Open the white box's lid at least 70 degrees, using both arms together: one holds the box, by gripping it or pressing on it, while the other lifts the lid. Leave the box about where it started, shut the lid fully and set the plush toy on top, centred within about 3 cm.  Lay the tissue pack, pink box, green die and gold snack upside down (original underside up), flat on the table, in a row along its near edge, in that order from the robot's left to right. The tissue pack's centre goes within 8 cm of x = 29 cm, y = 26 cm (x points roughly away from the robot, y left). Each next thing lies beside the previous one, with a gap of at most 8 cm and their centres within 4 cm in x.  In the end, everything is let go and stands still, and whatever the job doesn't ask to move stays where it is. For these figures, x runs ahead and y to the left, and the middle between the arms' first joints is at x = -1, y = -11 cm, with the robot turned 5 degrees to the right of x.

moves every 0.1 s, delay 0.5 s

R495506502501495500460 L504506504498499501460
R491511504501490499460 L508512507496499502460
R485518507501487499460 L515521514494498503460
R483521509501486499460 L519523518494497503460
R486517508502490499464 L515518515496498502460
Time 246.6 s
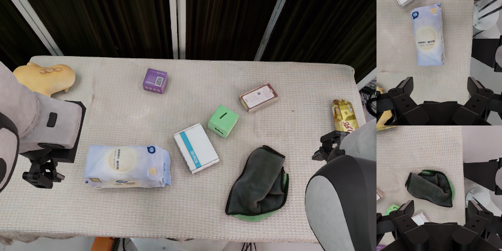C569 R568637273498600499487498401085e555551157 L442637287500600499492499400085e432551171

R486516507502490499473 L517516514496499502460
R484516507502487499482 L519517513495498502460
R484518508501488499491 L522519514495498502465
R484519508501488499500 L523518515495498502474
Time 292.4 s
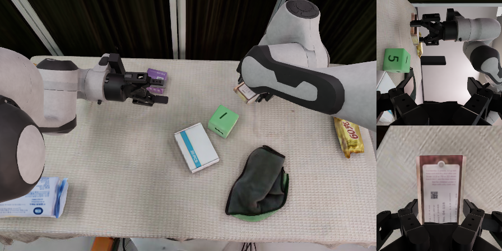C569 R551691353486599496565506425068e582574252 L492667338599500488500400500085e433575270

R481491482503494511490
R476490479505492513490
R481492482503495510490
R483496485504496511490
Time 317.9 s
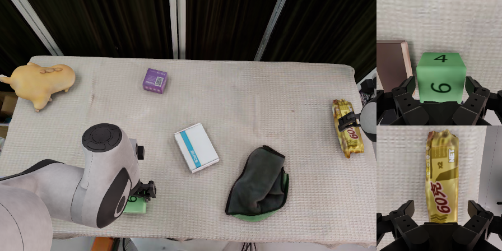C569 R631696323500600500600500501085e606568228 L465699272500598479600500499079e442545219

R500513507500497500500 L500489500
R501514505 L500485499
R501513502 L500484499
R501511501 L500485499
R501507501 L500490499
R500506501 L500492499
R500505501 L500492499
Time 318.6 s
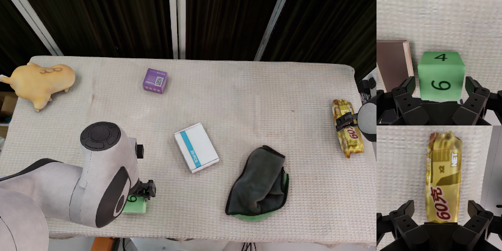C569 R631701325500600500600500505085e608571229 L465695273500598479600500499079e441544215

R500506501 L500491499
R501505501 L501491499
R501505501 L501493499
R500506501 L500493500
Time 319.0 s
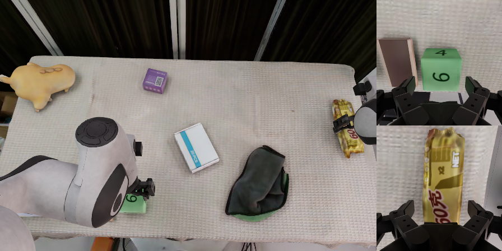C569 R631704325500600500600500505085e609573231 L465691273500598479600500499079e440543209

R500505501501500500460 L500494500
R500502501501500500460 L500496499
R501500501500500500460
R500500500500500500460
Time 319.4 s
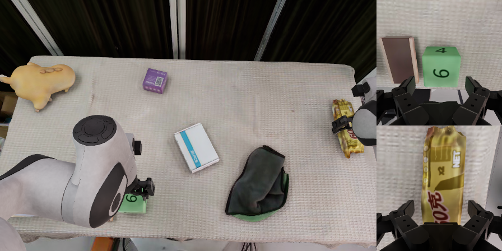C569 R631706325500600500600500505085e610574232 L465688272500598479600500499079e440543206

R500500500500500500460
R499500500500500500460
R499502500500500500460
R499502500500500500460
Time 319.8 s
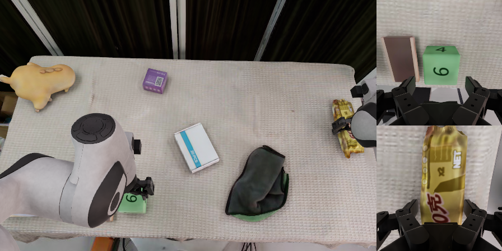C569 R631707325500600501600500505068e610575232 L465687272500598479600500499079e439543205

R499501500500500500460
hold
R498492500 L502499506500500497506
R497484500500500502490 L503497511501500494506
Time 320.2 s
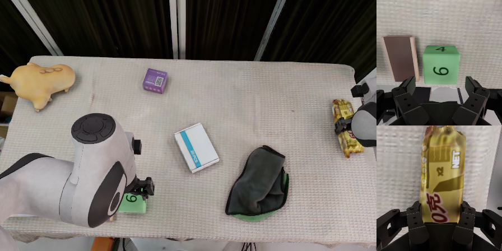C569 R631707325500600501600500505051e610575232 L465687272500598479600500499079e439543204

R487475500500500505490 L504496519501499492500
R479471499499500507490 L505496521501499491500
R479477498499500507490 L506497519500500493500
R476483499500500507490 L505497519500500494500
R472487500500500507490 L505496521500499493500
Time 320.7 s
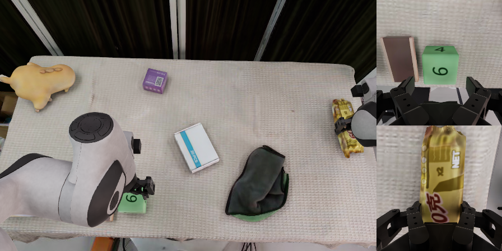C569 R630706325500600501600500505051e610574231 L466686273502598479600497499083e439543205

R468487499500500507490 L504495523501499492500
R467486500500500507490 L503495522501499493500
R468488499500501508490 L504495522501499493500
R470491499499500508490 L504496522500500492500
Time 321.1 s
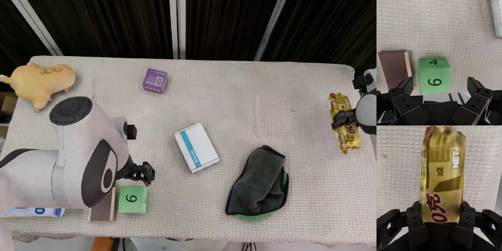C569 R621696326489599500599511505051e607569228 L468684282514597481599486500085e438543209

R468491500500500507490 L502497522500500492500
R466491501500500508490 L502496521500499493500
R467492500500500508490 L503495520500499493500
R469492500500501508490e497497500 L503495520500500493500
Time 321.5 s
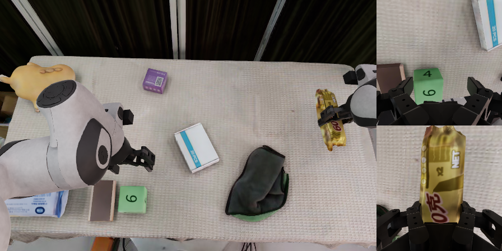C569 R607692326478598500597522504051e606568226 L470681291525595483597474501085e438544215

R468492501500501508490e497498500 L502497521501499492500
R468493500500500507490 L502497519501499493500
R467493501500500507490 L503497518501499493500
R466493502500500507490 L503496518500499492500
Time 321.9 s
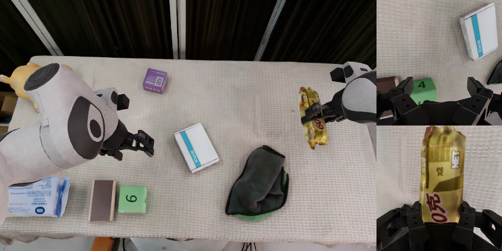C569 R592689327467594500594533504051e606567226 L471679300536592483593464502085e438545221

R468494502500500507490 L502497519500500492500
R468493501500501507490 L501498518500500493500
R467494501500501508490 L503497518501499493500
R468494501500501508490 L503497516501499493500
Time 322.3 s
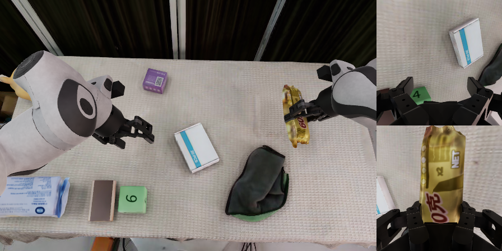C569 R580687327458591500591542503051e606567226 L472677307545588485589455502085e438546225

R468493501500501508490 L502497516500499492500
R467493501501500508490 L502497516500500492500
R468493501501500507490 L503498516501500493500
R468494502500501508490 L503498515501499493500
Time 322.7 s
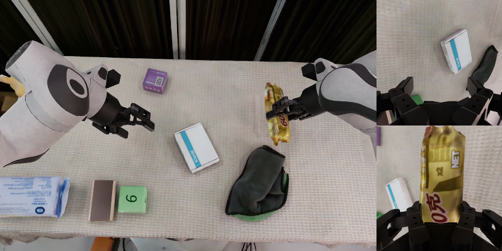C569 R566685328448586499586552503051e607568227 L473675314554583486584445503085e437547231

R468494502500501508490 L504497515501499492500
R472494502500500507490 L502498514500499493500
R472494501500500507490 L502499514500499492500
R469492502500501509490 L504498514501499491500
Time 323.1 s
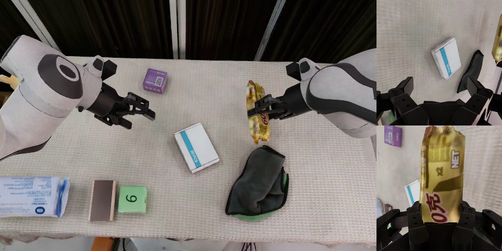C569 R551682328439579500579561503051e609571228 L475673320563576487577436503085e437549236

R475494502500501508490 L503499512501499493500
R476495501500501508490 L503499512500500493500
R472492502500500509490 L506497513500500491500
R479494502501500507490 L503499511500499493500
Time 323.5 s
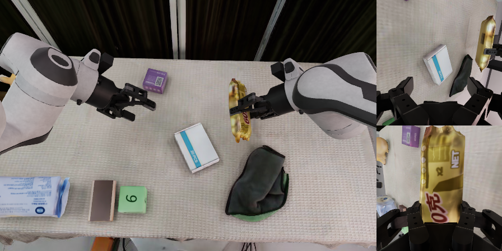C569 R539681329430572500572570502051e611575231 L476672326572569489570428503085e436551241

R480495502501501507490 L502501509501499493500
R478492502500501509490e505513506 L506498509501499491500
R471490501500500512490e507520508 L507498512501499489500
R472493502500500511490 L506500512501499489500
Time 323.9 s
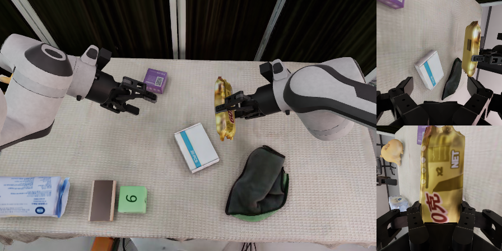C569 R525678329420561500561580501051e614582234 L479669331581558491559419503085e434554246

R477491503500501511490 L506499509501499489500
R480491502500501511490 L506499507501499489500
R483491502501501512490 L506500506501499489500
R484491503501501512490 L506500506501499489500
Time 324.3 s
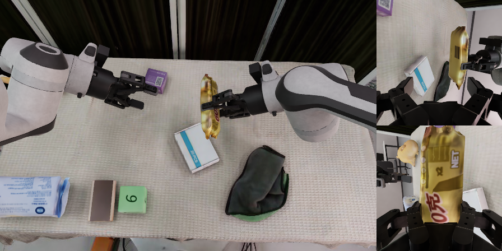C569 R515676329413550500550587500051e617589237 L480669335587548493548412503085e433557251

R487492503500501512490 L506500505501499489500
R489491502500501511490 L506500504501499489500
R495493502501500506490 L503502503500499494500
R497493501501500507490 L503501502500499494500
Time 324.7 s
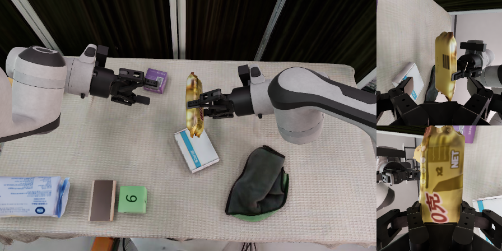C569 R505673330406535501535594500051e620599240 L483668338594533495533406502085e430562257

R496492501500500508490 L504498502501499492500
R496494501500501508490 L504501501500500493500
R497496502500501507490 L503505502500500494500
R497492502500500508490 L504499503501499492500
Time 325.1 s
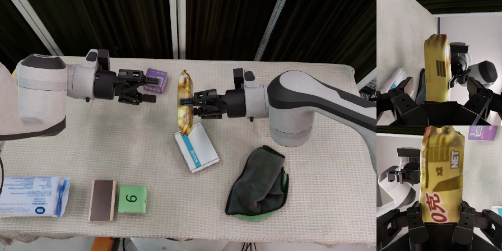C569 R500671330402521502521598499051e623611241 L486668339598519497519402501085e428566261

R497492501501500508490 L504500502500499492500
R498495501501500506490 L502503500500499495500
R498494501500500504490e499499501 L503501501500500496500
R500494502e498494502 L502500501
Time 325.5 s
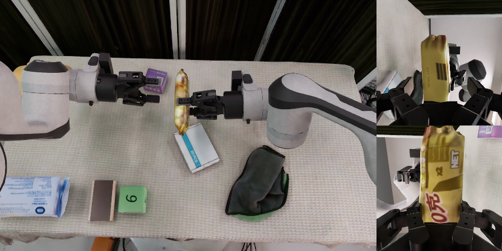C569 R498670330401512502512599499051e624617241 L487667340599511498511401501085e427569264

R501497502 L500502501
R501498501 L499502501
R501498500
R501498500
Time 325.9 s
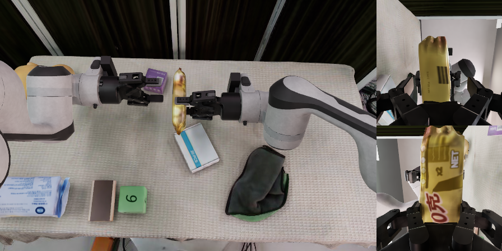C569 R496668330400502502502600499051e625623241 L489667340600502499502400500085e426572266

R501498501
R501498501
R501498500
hold
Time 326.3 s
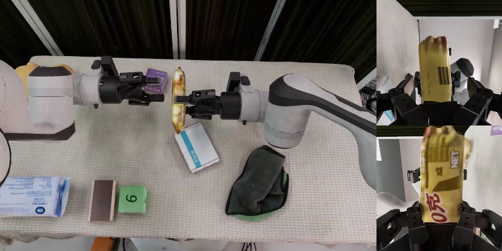C569 R496668330400501502501600499051e624622242 L489667340600500499500400500085e425573267

hold
hold
hold
L504502501
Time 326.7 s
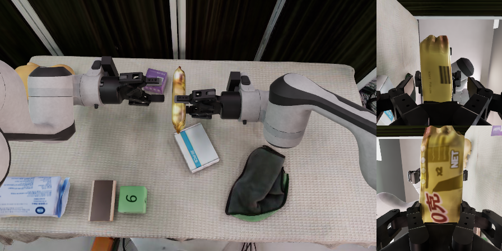C569 R496667331400501502501600499051e624622242 L489667340600500499500400500085e425573267

L508503502
L513503503
L515502503
L514501502
L511501501
L506500501
L505500500
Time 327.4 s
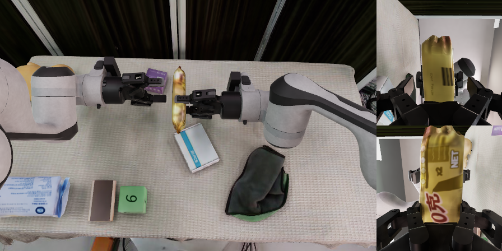C569 R496667330400501502501600499051e624622241 L492668341600500498500400501085e426573268

L506500500
L508500500
L507500500
L505500500
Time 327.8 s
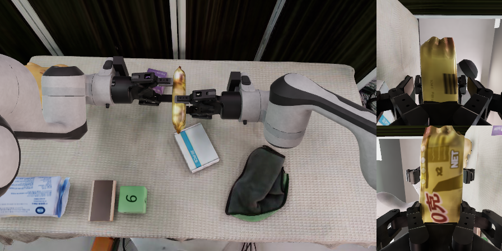C569 R496667330400501502501600499051e624621241 L496668341600500498500400501085e428574268

L505500500
L504500500500500499460
L503501500500500499460
L500501501500499500460
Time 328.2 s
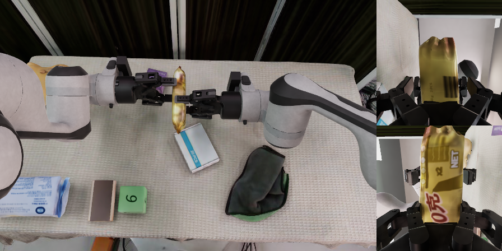C569 R496667330400501502501600499051e624621241 L499668341600500498500400501085e428574268

L500500501501499500460
L500499500501500500460
L501499499500500500460
L501499499500500500460
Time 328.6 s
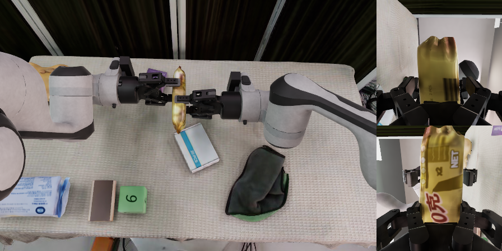C569 R496667330400501502501600499051e624621241 L500668341600500498500400501072e429574268

L501499499500500500460
L501499499500500500460
hold
hold
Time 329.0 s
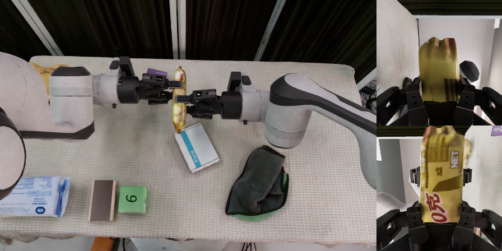C569 R497667330400501502501600499051e624621241 L500668341600500499500400501051e429574269

R500500501500500500534
R500500501500500500534
R501500501500500500534 L492500500
R502501501500501500527 L481501501
R504501500500501500519 L467500498498500506490
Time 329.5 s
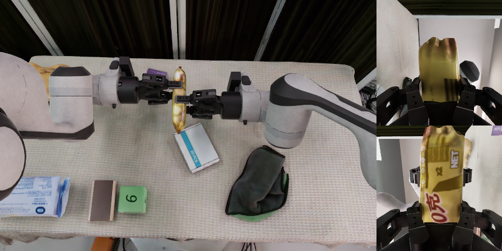C569 R497667330400501502501600499051e624621241 L500668341600500499500400501051e429574269

R504501500501500500510e499490500 L463499494496501511490
R504501499e498488501 L475497496497501509490
R504502500 L482499487496501510490
R503501500 L480507477494501514490
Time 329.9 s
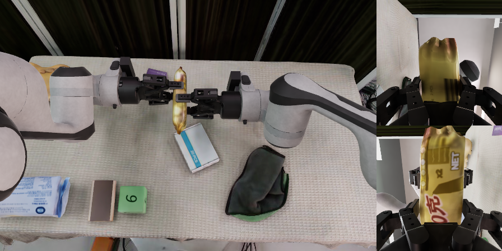C569 R496667330400501502501600499070e624621241 L499668341600500499500400501050e429573268

R503502500 L482502481496500512490
R504502500 L490499479497500511490
R504501500 L498511472495501514490
R504501499 L499511475496500512490
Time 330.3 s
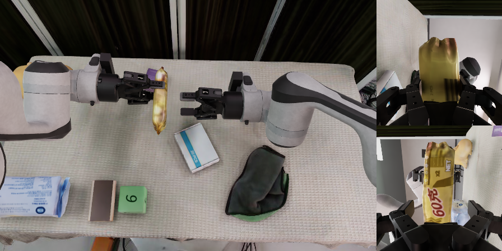C569 R498666331400501502501600500084e624619241 L487668338599513497513401506050e427567262

R504501499e500493499 L500505477497500512490
R504501499e500492499 L501511475496500514490
R504502499 L503511476496501512490
R503502499 L505508477497500512490
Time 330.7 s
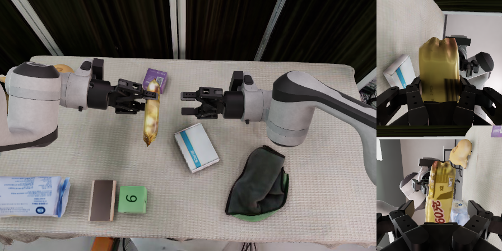C569 R498667331400501502501600499084e624618241 L482671328595532495532406511050e429559253

R503502499 L503512477496500515490
R503501500 L504510480497500512490
R504501500 L507509478498500512490
R504501500 L503513478497500516490
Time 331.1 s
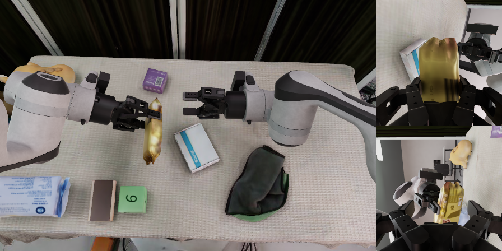C569 R499667331400500502500600499084e624617241 L483673318589546493546413515050e433554245

R504501499 L504510481498501512490
R504501499 L506506483499501512490
R504502499 L500511482498500516490
R504502499 L504516471498501520490
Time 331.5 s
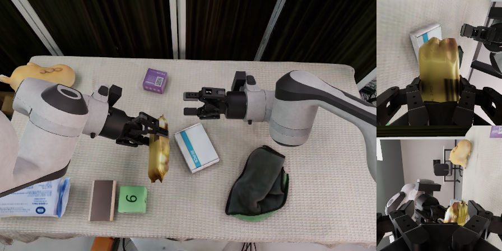C569 R500667331400500502500600499084e624617241 L486678308578562490562424519050e437549235

R505502499 L508512472499500519490
R505501499 L502512478500500519490
R505501499 L501513480500501520490
R504502499 L502514482502502520490
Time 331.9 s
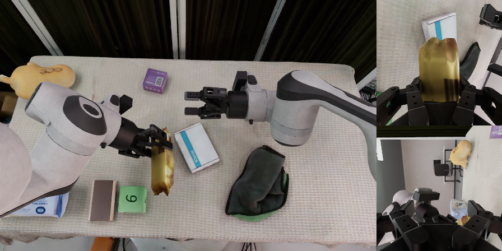C569 R501667331400500503500600499084e624616241 L487683298563577486578440520050e440547228

R504502499 L502515484504502519490
R504502499 L500516489506502518490
R505501499 L500517493507503518490
R505502498 L500517499508504516490
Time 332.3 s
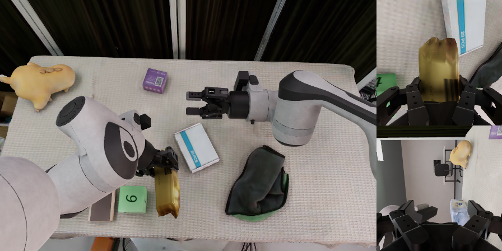C569 R502666331400500503500600499084e625616240 L490689287539591485591464519050e443545222

R505502498 L500516502509504513490
R504502498 L500514505506502507490
R504502499 L500512505503501503490
R504502499 L501511506
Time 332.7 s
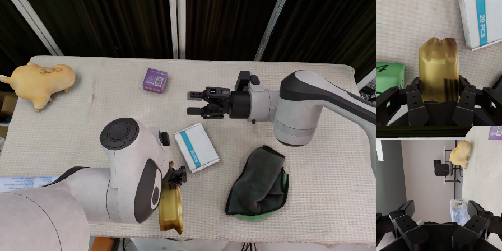C569 R502667331400500503500600500084e625616240 L491694280516598490598485513050e446546221

R504502499 L502509506
R504501499 L503506504
R504501499 L502505505
R504502499 L501505505
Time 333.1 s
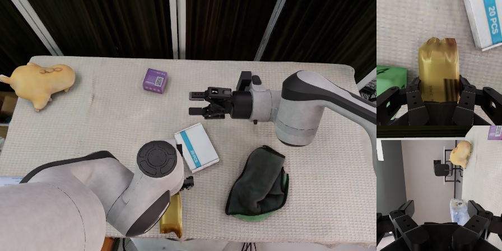C569 R503667331400500503500600500084e625616239 L491701280500600499600500507050e449548227

R503502499 L501506505
R503502498 L502505505
R503501499 L502504505
R503501499 L502503504501500500516
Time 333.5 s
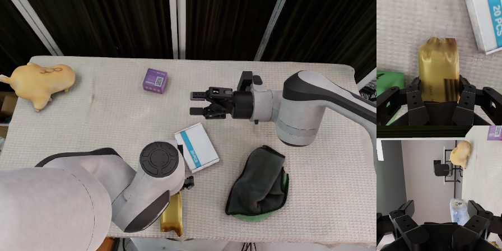C569 R504667331400500503500600500084e625616239 L491704280500600499600500507050e450549232

R502501499 L501502504501500500516
L501501503501500500516
L501500503500500500509
L501500503
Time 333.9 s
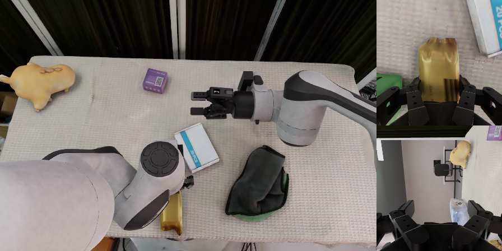C569 R505667331400500503500600500084e625616239 L491706281500600499600500507050e451550234

L501500503
hold
hold
hold
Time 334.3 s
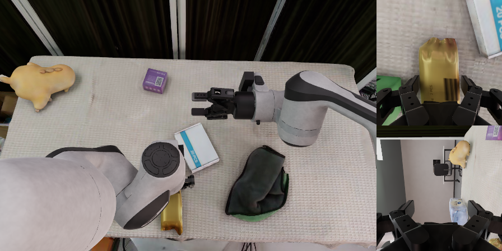C569 R505667330400501502501600500084e626615239 L491706281500600500600500507066e451550235

hold
hold
hold
R501500500 L500491500
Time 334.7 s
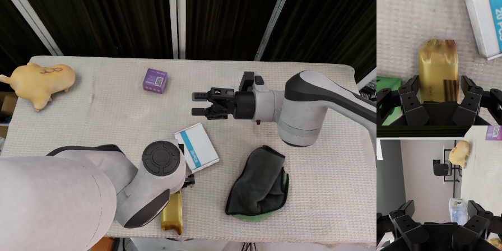C569 R505667330400501502501600500084e626615239 L492707282500600500600500507066e451550234

R501500501 L500482500
R502500502 L496469502501501500519
R502500502 L493465503500502500519
R501500502 L492471503500502500516
R501501501 L487479510500504500507
R501501502 L480484517500506500500
R502501502 L476485520499505500500
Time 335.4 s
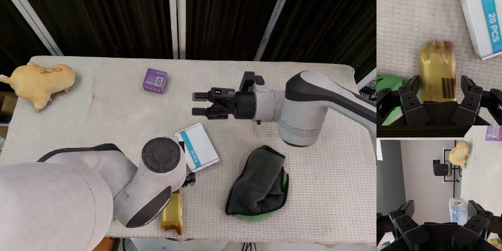C569 R506667331400501503501600500084e626615239 L492702283500600500600500507067e449549230

R501501502 L477486521500505500500
R501501502 L479488519500506500500
R501501502 L476490520500506500500
R502501503 L474491522500506500500
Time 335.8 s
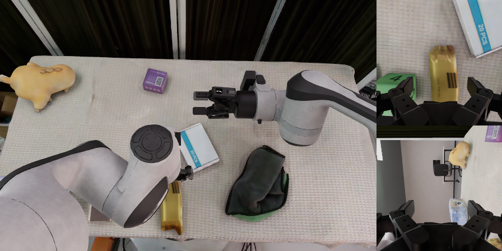C569 R506667331400501503501600500084e626615239 L488691286500600501600500501085e445545219

R501502502 L475491522500506500500
R501501502 L476493521500506500500
R501501502 L475494522500506501500
R502501503 L475494523500506501500
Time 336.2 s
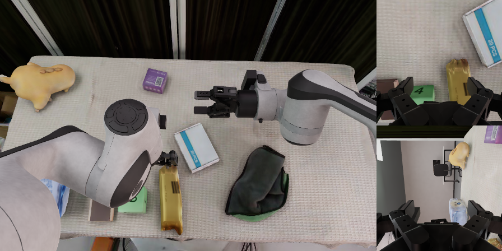C569 R507667332400501503501600500084e626615239 L478686295500600500600500493085e442544217

R502501503 L476494522499505500500
R501502503 L476494523499505500500
R501502502 L476495522500506500500
R501502502 L476495522500506500500
